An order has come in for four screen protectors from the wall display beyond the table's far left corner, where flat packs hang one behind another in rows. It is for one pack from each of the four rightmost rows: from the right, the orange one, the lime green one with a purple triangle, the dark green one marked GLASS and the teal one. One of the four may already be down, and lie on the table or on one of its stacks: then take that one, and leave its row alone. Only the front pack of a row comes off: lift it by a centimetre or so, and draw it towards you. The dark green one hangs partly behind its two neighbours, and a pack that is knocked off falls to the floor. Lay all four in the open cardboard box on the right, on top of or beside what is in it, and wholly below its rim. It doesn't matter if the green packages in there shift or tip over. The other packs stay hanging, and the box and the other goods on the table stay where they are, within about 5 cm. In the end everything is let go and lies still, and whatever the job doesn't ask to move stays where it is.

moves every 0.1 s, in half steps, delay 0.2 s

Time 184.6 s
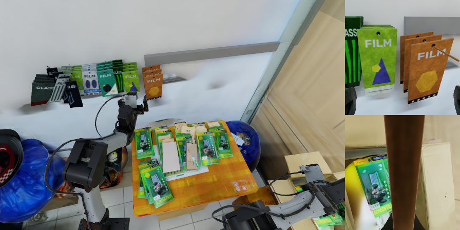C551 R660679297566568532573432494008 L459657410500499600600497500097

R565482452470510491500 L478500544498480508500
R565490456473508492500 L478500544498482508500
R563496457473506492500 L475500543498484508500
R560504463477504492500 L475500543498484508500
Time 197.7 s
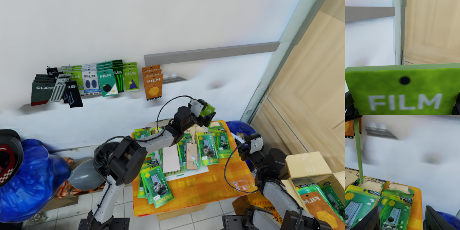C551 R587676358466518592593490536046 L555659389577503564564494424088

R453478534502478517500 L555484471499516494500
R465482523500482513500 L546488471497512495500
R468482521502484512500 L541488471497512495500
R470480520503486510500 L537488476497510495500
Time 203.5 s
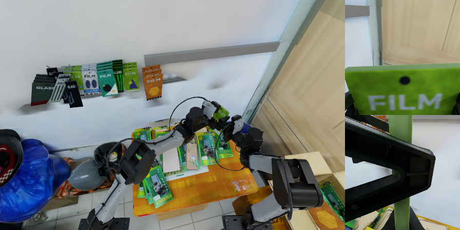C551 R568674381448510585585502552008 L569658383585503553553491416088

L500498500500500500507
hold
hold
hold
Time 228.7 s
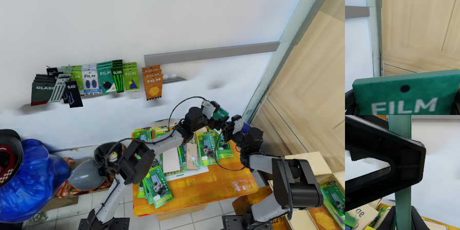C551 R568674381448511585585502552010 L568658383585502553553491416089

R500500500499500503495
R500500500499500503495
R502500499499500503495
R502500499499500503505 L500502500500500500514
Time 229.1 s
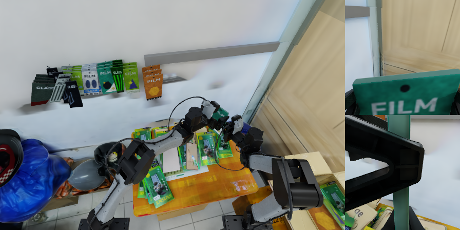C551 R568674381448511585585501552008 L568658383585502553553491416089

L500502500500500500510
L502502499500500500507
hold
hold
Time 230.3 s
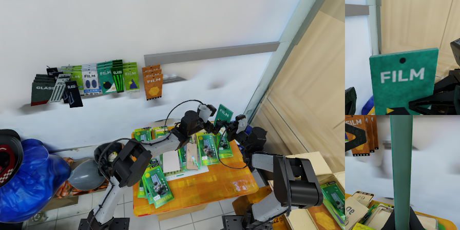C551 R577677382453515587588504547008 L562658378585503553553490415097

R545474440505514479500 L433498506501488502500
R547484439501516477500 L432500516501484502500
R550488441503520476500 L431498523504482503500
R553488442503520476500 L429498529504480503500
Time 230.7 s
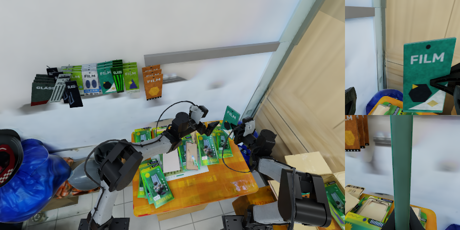C551 R584673374460518590591497541008 L552657376583502556556490418097

R553490442500522475500 L429498529504478503500
R553494442498522476500 L428498531505478504495
R553492442500522475500 L428498531505476504495
R554494444498524474500 L427498532506476506491
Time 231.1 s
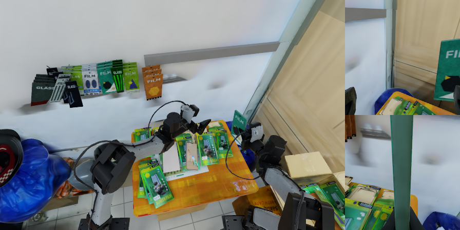C551 R592670366472522593594488532008 L541656378578502562562491422096

R553496442496524475500 L426498531504476507494
R553496442496524475500 L426498531506476506500
R554498444494524476500 L426498531505476504500
R554500444491524475500 L427502530503476505500
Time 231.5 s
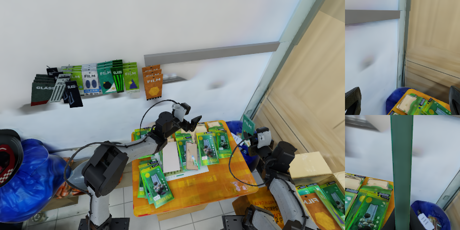C551 R600668357486526595596478520008 L531655382572502569569493428088

R554498444491524475500 L427504530503476505500
R555490446493526474500 L427502530504474507500
R554484448493526474500 L426502531504474507500
R554480448490526473500 L425502529504474507500
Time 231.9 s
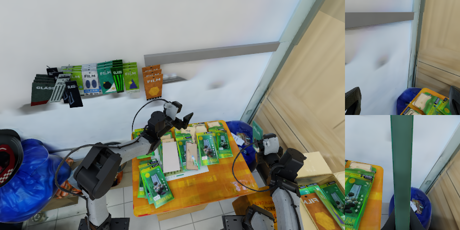C551 R609670348502534594595471509008 L520654385565502576576494435088

R557472449492526472500 L423502530504474507500
R559466448491524471500 L425502529504474507500
R558470447489524472500 L425502529504474507500
R556472447488524473500 L424502527502474508500
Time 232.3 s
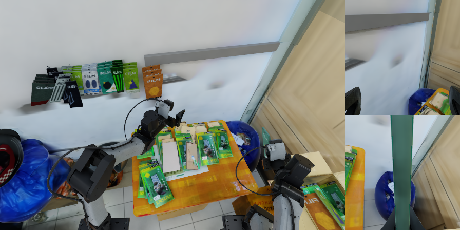C551 R618670339518540590593462498008 L509653388556502583582496444088

R554476448486524474500 L424502527501474506500
R555476446484524474500 L424502527501474506500
R555476446482524475500 L424508527499474507500
R554476444481524476500 L424510527500474509500
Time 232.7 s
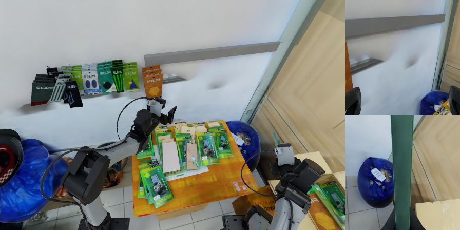C551 R627669330534546582588454489008 L499651391547501588588497453088

R554478444479522477500 L423510525500474509500
R554482444477522478500 L423510525500474509500
R555486446474520480500 L423508525499474507500
R555490446473520483500 L423508525499474507500
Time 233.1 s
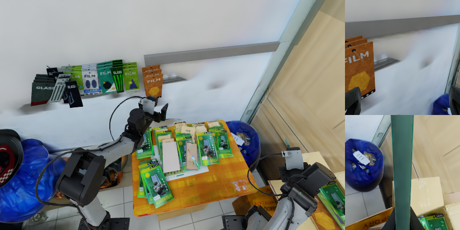C551 R636667321549550571582445483008 L488651394538501593593499462088

R557490445471520484500 L422508524498474508500
R554492444469518485500 L422508524498474508500
R553492442468516487500 L422510524498474508500
R553494442467516488500 L424510523498474508500
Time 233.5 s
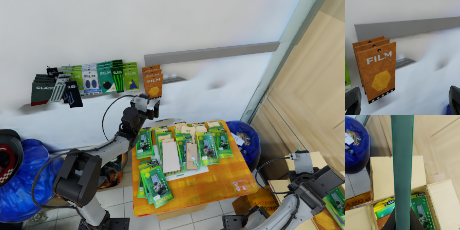C551 R645667313560556557576438482008 L477650397527500596596500473088

R554494444467514488500 L424512523496474509500
R551494443466512491500 L424510523496474509500
R550496441465512494500 L423506525498474508500
R551494443465510494500 L422502528499474507500
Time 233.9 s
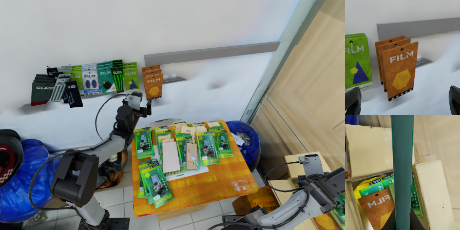C551 R653668304566563542573433485008 L467650400517501599599502483088

R551494443463508495500 L424500532499474507500
R551500443464506497500 L428500539499474507500
R551504443465506498500 L431498544499474507500
R549512447466504500500 L433506552498476508500
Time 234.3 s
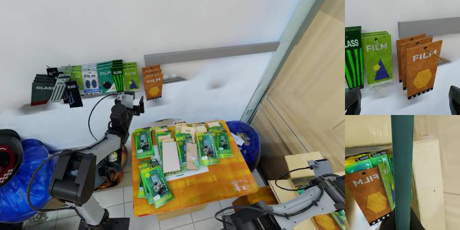C551 R662669296567569527573432493008 L456649402506501600600503494088

R551512450468502499500 L434522558493476508500
R550520457472502499500 L436530563490476507500
R548526463477502499500 L440528566492478506500
R540536469481500499500 L443522567494478506500
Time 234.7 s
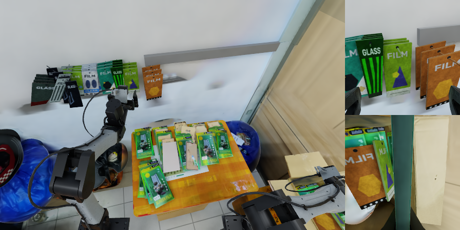C551 R671675289565574515575434501008 L447647408496499600600504504088

R536546474484500500500 L444524569494480506500
R526562481488500502500 L447528571492480506500
R515580485490500507500 L451530574492482506500
R510586488491500509500 L455530576492482506500
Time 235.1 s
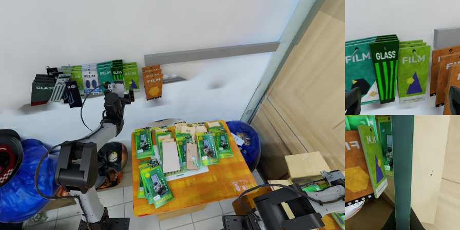C551 R679679286568572510572431505008 L440645417489499599599505511088

R508582489493500508500 L457532577494484506500
R506578490495500507500 L462532573494484506500
R502570490495500507500 L467536565493486504500
R500560491497500506500 L469536557491488505500
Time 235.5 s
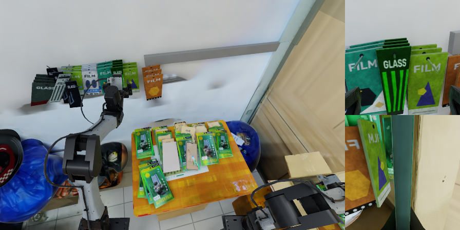C551 R683691286568573509573432506008 L436645427483499599598505517088

R495544491497500506500 L475536543493490504500
R493538490497500506500 L475534538493490504500
R493536490496500505500 L477536537493490504500
R493536490496500505500 L477538537493490504500
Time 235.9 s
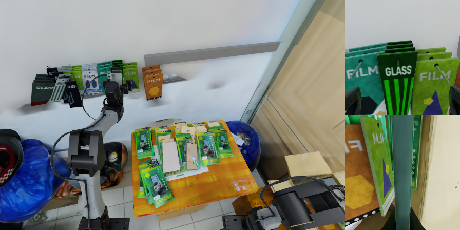C551 R685697286567574509573432507008 L434645432481499598598506519088

R493538490497502506500 L479542536491492505500
R493534490497502506500 L478544535491492505500
R493534490497500506500 L478542535491492505500
R491534491497500506500 L478542535491492505500
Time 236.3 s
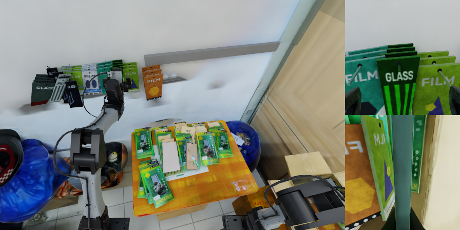C551 R686700286567574509573432507008 L433644435480499598598506520088

R490530490497500506500 L480542531491492505500
R488524490496502505500 L482542526491492505500
R488518490 L482544521491492505500
R486516491 L483544518493492504500
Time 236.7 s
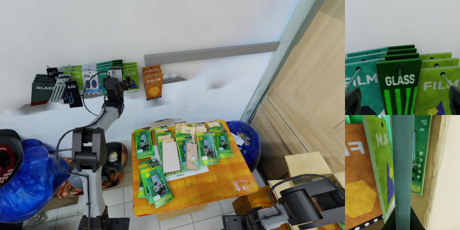C551 R687702286567574508574433507008 L433644437479499598598506521088

R486516491 L484544520493492504500
R487516493 L484544520491494505500
R490512494 L485540515493494504500
R494506497 L489524508495496503500
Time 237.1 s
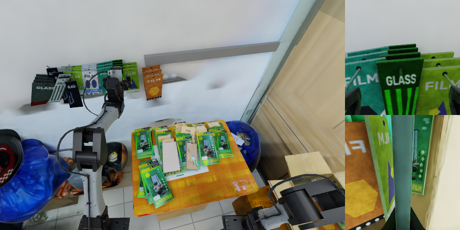C551 R686703286566575507574433507008 L432647438478500598597507522088

R496504497 L495504503
L500494500
L500496500
hold
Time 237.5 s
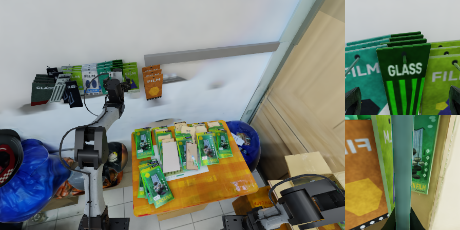C551 R685704285566575507575434508008 L430650439476502597597509524088

hold
R500504500 L500498504
R500510500 L498498513
R500514500 L497500515
R500518500 L497506515
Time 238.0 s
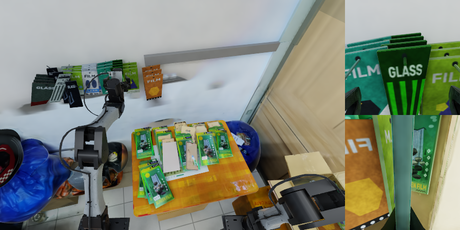C551 R685704285566575507574434508008 L430649440476502597597509524088

R499520498 L495512516
R500518500 L497510515
R500518500 L498506517
R500520500 L499506519
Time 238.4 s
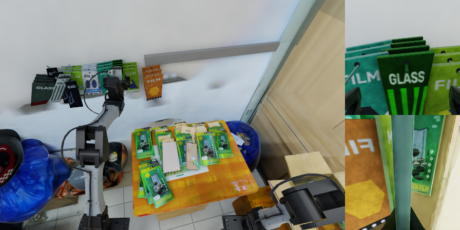C551 R685707285566575507574434508008 L429649442475502597597509525088

R499520498 L500506516
R497522499 L500508516
R497522499 L500508516
R497522499 L500508516
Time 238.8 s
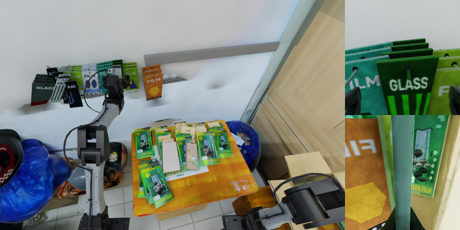C551 R686709285567574507574433508008 L428648445475502597596509525088

R497522499 L499510519
R497524499 L499508519
R497522499 L500510518
R497522499 L502508517
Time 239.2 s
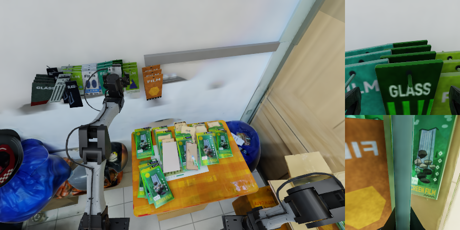C551 R686712285567574507574433508008 L428649448474502597596509526088

R497524499 L502508517
R496524500 L502508517
R496524500 L503510514
R496526500 L504510512
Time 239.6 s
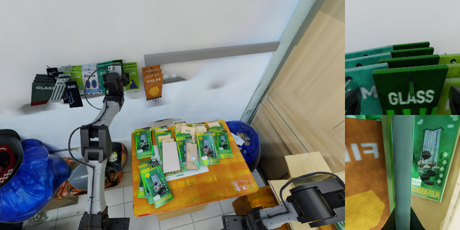C551 R686714285567574506573433508008 L427648450474501596596509526088

R493528499 L506510511
R491530500503500505500 L505510509
R488532499504500507500 L506510506
R488532499502500508500 L505510504
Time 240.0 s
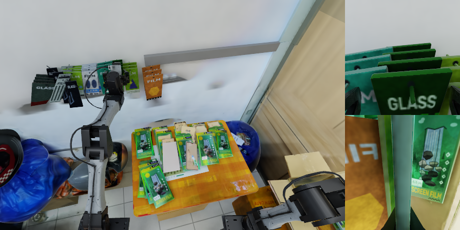C551 R687715285568573506572432508008 L427648451474501596596509526088

R487528500503500510500 L506510503
R486526503503500510500 L506510503
R500500500500500500500 L500500500500500500500
L500500500
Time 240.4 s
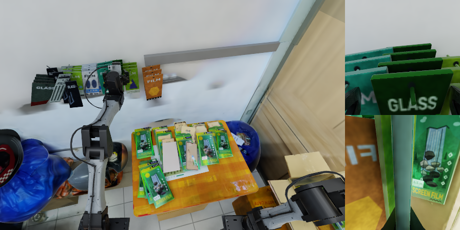C551 R687716285569573506572431509008 L427649451474501597596509526088

hold
hold
L500500500500500500500
L501502502500502500500
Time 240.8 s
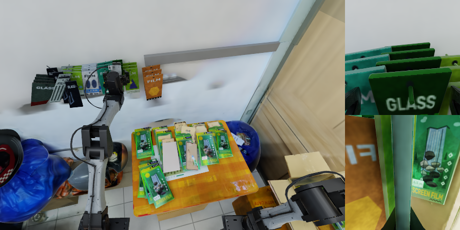C551 R687716285569573506572431510008 L427649452475502597596509525088

L501502502
L502504504
L501502502
L503502501
R500502500501500502527 L503500501500502500495
R498502501501500502527 L503502501500502500495
R500500500500500500514 L503500501500502500490
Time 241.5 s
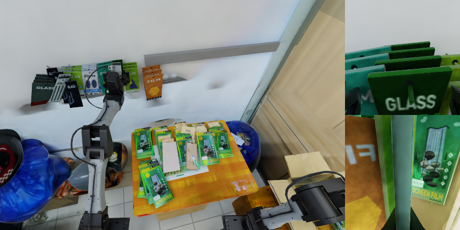C551 R687716285569573506572431509020 L427649452475502597596509525086

L500500500500502500490
L500500500500500500490
L500500500500500500490
L500500500500500500490
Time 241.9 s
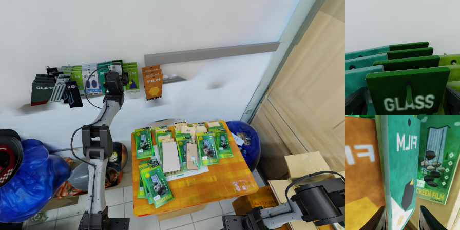C551 R687716285568573506572431509034 L427649452476502597597509524072

L497500499500500500490
L497500499500498500490
L497500499500500500495
L497500499500500500495
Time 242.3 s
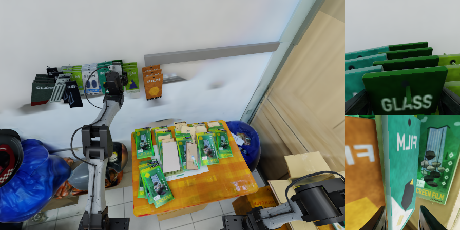C551 R687716285568573506572431509034 L427649452476502597597509524066

R493494499 L497496499500498500495
R488488499 L497490499500500500505
R478474498 L499484498
R476458497 L500478496
